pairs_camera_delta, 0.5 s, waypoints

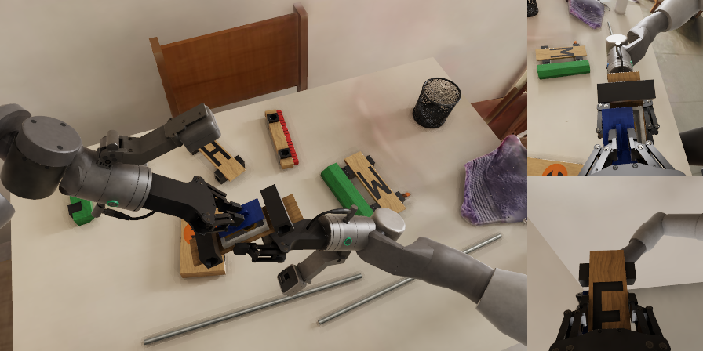R -37 86 597, -92 -6 -39, 26 66 -70, 46. L -40 55 579, 78 28 56, 26 67 -70, 13. Camera 811, 0 -53 -85

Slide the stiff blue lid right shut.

R: position x=+0 y=+0 z=+0 rotation rx=+0.0 ry=+0.0 rz=+0.1 grip=-46 | L: position x=+4 y=+10 z=-11 rotation rx=-0.4 ry=+0.1 rz=+0.1
